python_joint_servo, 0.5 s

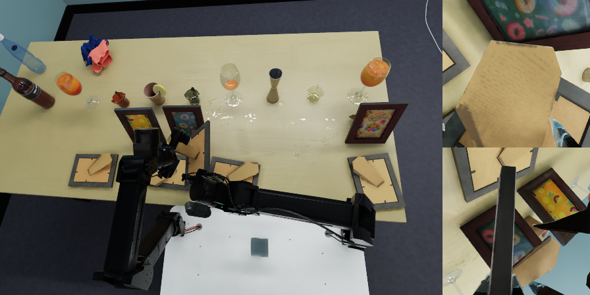R joints 81 108 95 -32 24 -95, 161 188 195, 50 57 -65, 7 73 68, 13. L joints -1 59 62 -63 14 -61, 243 253 183, 47 -24 -85, 69 -49 52, 82. Camera -14 11 943, 33 14 -93, 5 -99 -13
right.servo_j([1.406, 1.878, 1.651, -0.559, 0.426, -1.655])
right.gripper.move(0.013)
left.servo_j([-0.011, 1.021, 1.078, -1.101, 0.237, -1.056])
left.gripper.move(0.082)

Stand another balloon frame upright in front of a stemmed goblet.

right.servo_j([1.404, 1.877, 1.649, -0.567, 0.418, -1.649])
right.gripper.move(0.000)
left.servo_j([0.091, 1.005, 1.236, -1.315, 0.275, -1.011])
